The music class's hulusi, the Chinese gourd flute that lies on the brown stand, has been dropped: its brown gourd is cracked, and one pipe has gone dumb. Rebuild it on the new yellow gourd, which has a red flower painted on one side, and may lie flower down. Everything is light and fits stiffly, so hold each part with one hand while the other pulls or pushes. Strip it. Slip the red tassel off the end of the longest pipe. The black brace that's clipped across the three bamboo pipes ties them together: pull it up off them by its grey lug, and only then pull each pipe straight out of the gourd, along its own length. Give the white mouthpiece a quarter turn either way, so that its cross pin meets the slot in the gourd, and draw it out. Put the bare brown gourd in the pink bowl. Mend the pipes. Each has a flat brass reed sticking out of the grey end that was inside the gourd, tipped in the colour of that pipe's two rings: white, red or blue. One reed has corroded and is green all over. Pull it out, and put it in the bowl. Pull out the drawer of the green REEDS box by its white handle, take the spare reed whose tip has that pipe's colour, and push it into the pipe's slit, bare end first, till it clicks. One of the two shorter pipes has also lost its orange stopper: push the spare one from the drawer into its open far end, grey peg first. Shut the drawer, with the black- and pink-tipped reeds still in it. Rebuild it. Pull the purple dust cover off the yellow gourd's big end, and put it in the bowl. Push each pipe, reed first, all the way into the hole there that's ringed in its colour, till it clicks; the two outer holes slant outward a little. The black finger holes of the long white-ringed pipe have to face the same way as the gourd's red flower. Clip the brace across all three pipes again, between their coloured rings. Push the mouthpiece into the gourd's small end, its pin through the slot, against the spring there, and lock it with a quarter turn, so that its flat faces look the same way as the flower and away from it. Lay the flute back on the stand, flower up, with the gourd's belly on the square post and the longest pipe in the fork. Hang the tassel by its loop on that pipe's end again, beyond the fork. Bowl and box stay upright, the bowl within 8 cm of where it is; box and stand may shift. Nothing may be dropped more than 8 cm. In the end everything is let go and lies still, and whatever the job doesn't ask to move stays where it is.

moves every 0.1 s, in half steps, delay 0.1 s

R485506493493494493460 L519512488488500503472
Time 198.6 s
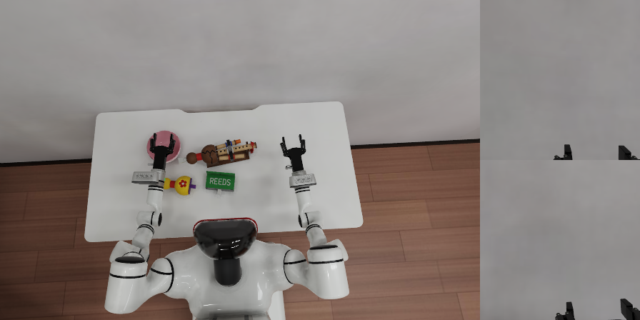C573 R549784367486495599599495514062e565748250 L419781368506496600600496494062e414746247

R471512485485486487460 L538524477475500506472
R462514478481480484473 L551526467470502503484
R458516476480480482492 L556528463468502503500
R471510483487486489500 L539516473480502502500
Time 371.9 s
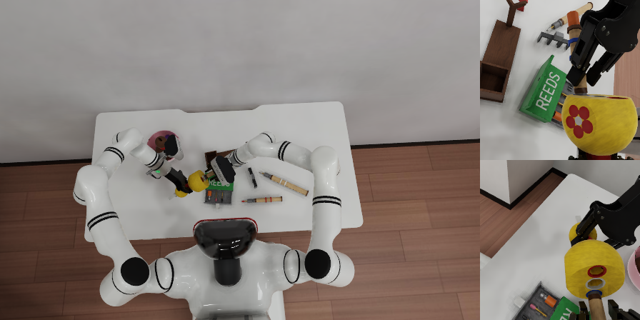C573 R467784326443582492449473582029e556693309 L447788314546584473526458413029e399691293

R520466502
R537470489498508502500
R554474479498516504500
R554486479500512502500
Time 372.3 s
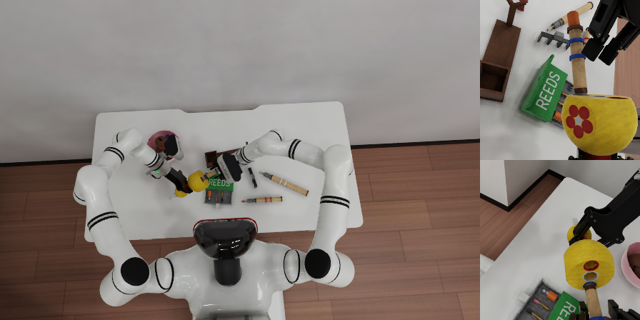C573 R474777326442581494453473584029e564688308 L447788314546584473526458413029e399691293

R554498477498516502500
R561506474496522504500
R569512468496522504500e576496461
R542506480498514502500e551506473
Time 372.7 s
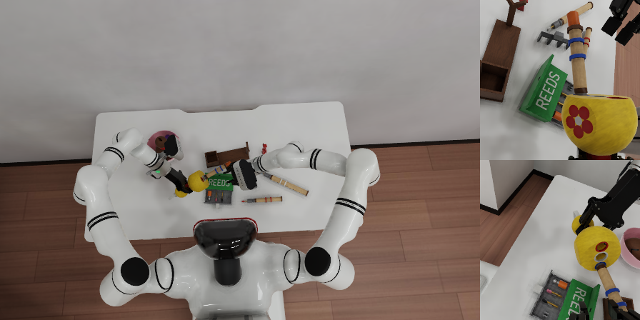C573 R486777321440580501466474590029e577683303 L447788314546584473526457413029e399691293

R535514487498514504500
R547526492497520506500
R565540488494524503500
R539524492496516504500
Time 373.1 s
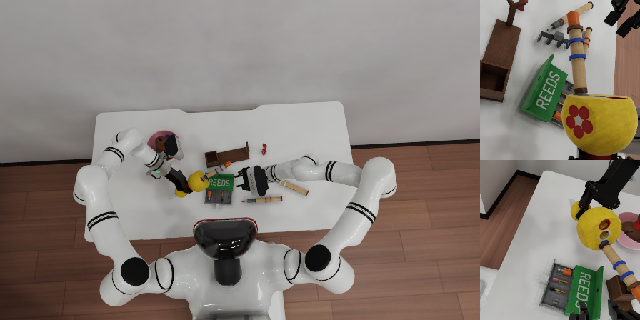C573 R496781319439579507479475594029e587685296 L447788314546584473526458413029e399691293

R537526495496514504505
R549534497493520505505e542540456
R560542498492526503500
R538526500496516502500
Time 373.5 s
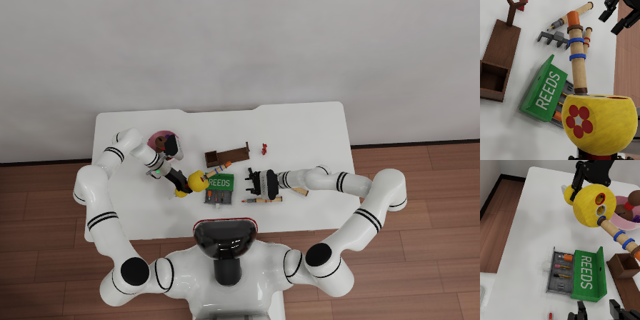C573 R506788317438578512492479597034e595691289 L447788314546584473526458413029e399691293

R538528504496516504500e528534458
R548536504493522505500e533548443
R558546499491524505500
R536528501495516506500
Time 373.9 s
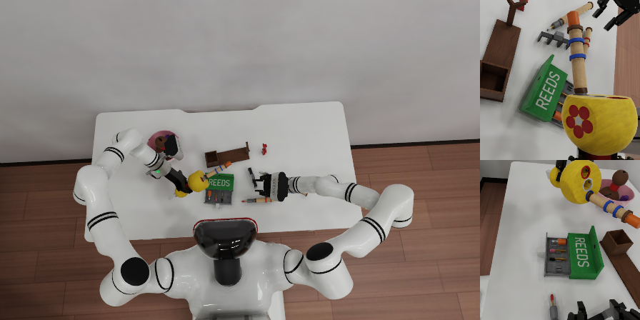C573 R515795318438577517505482598034e601698280 L447788314546584473526458413029e399691293

R538530506493518505500
R545538510493522507500
R557546509489524505500
R536530505494516503500e502524474
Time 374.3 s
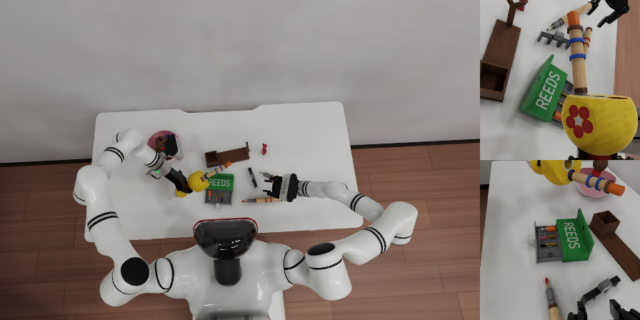C573 R525802319438575522518487597034e604706270 L447788314546584473526458413029e399691293

R533526515493518505500
R540532520491522507500
R548534523491520505500
R535526517493516505500
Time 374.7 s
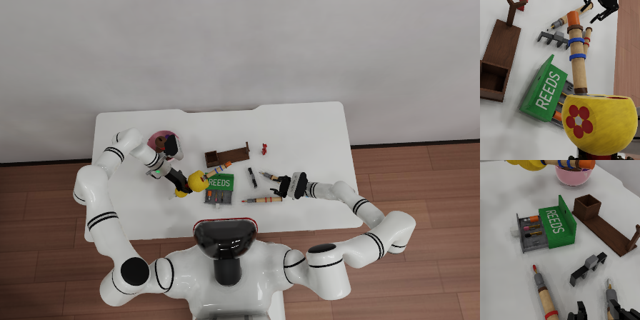C573 R533809322439574526531492595034e604712265 L447788314546584473527458413029e399691293

R527518517496514504500
R521514514496512504500
R517512516496508502500
R513510511496506502500
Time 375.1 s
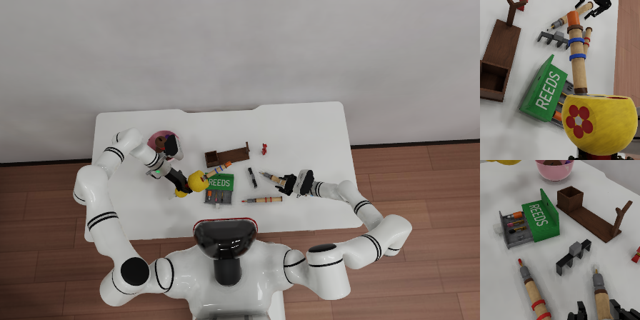C573 R539813325439574529539496592034e602716263 L447788314546584473527458413030e399691293

R509506511498506502500
R507506509500506502500
R507506509500506504500
R509508507498506504500
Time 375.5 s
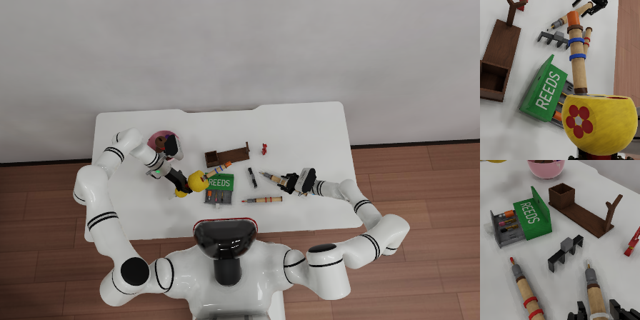C573 R541814327440574530542498590034e601718264 L447788314546584473527458413030e399691293

R509506507498506502500
R504502504
hold
hold
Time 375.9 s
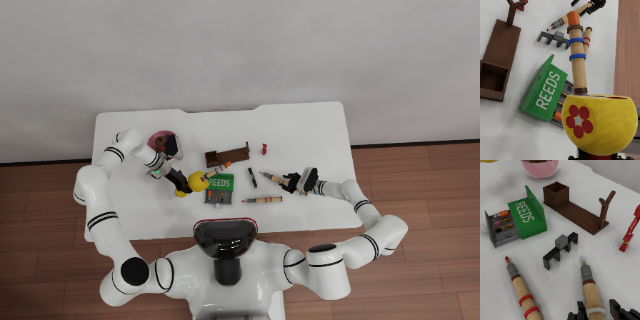C573 R543815328440574531545499589034e600719264 L447788314546584473527458413030e399691293

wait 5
R491512507498498500500
R483524514498496500500
R485518509
R487516505
R487520507
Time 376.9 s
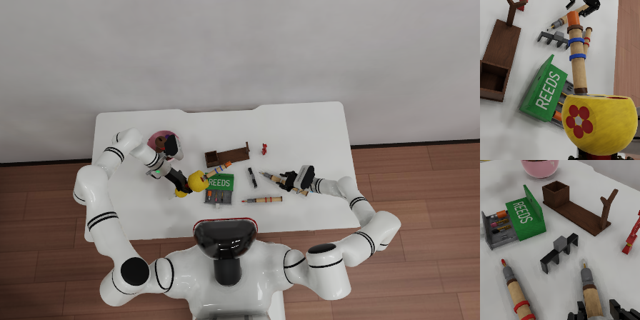C573 R540818330439574530544500590034e597722267 L447788314546584473527458413030e399691293

R485520507
R494512503
R494508501
R492510501
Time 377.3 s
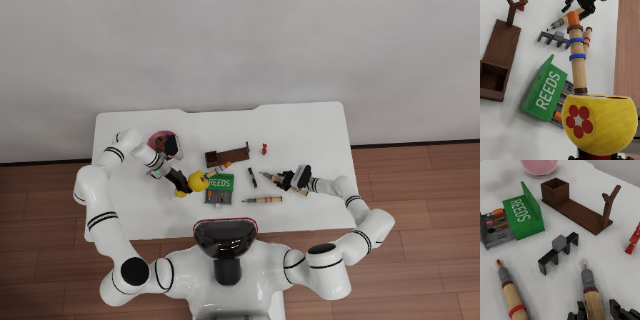C573 R538821332439574530544500590034e594724268 L447788314546584473527458413030e399691293

R490514503
R491514505
R492512503
R494508501
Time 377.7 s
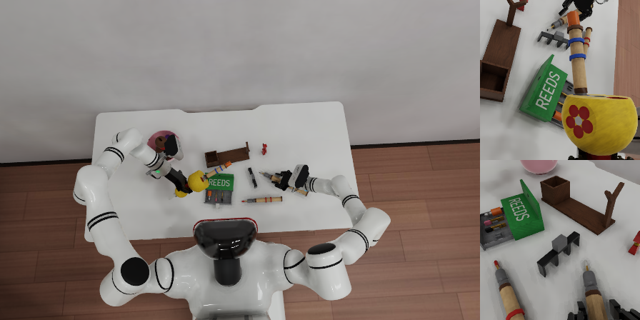C573 R536823332439574530544500590034e593726270 L447788314546584473527458413030e399691293

R498504502
hold
hold
hold
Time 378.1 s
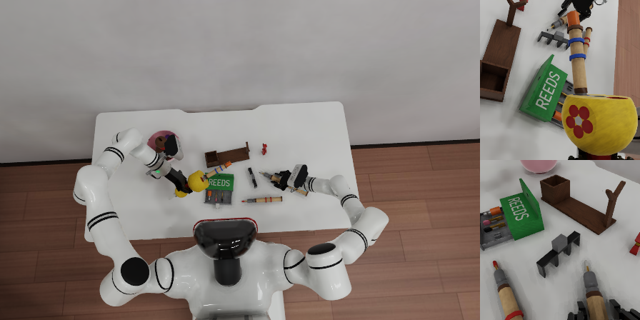C573 R535824333439574530544500590034e592727270 L447788314546584473527458413030e399691293

R500502500500498500467
R500502500500498500467
R500500500500500500480
R500498500500500500481
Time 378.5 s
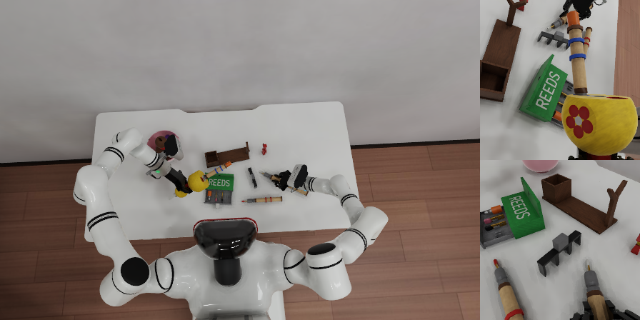C573 R535824333439574529543500590021e591727270 L447788314546584473527458413030e399691293

R500500498500500500481
R502502498500500500481
hold
hold
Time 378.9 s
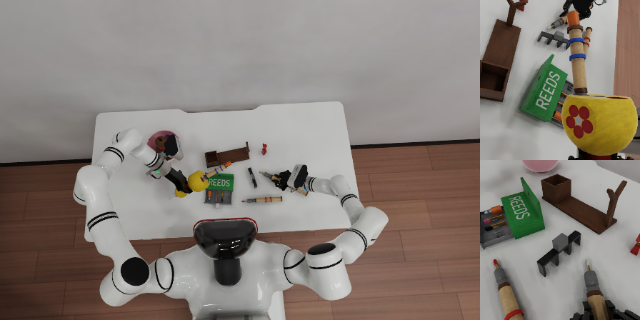C573 R535824332439574529543500590021e592726270 L447788314546584473527458413030e399691293

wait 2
R500476500
R500456500
R490436497500492496490
R477424492501484492490
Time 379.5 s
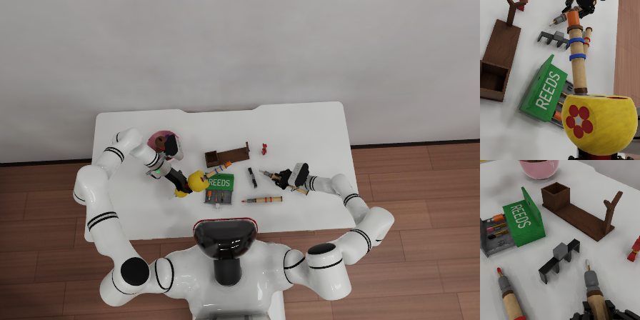C573 R535818332439574529544501590021e595721271 L447788314546584473527458413030e399691293

R455414490503476488490
R445414485501472486490
R433420484503466488490
R429428485507464489490
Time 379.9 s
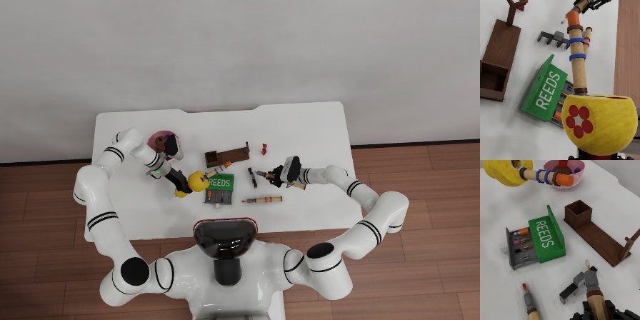C573 R525801330441578519529499596021e599705280 L447788314546584473527458413030e399691293

R425436485509464489490
R423442487511464489490
R425448489511464491490
R425452489511462491490
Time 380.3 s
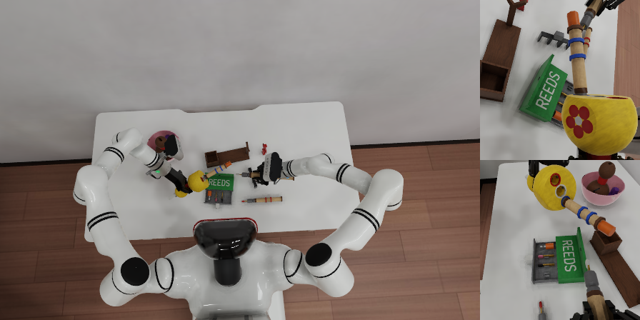C573 R509788327443582509504492600021e592692292 L447788314546584473527458413030e399691293

R430458491511466493490
R434464494511468495490
R456476498507478495490
R455476506510478497490
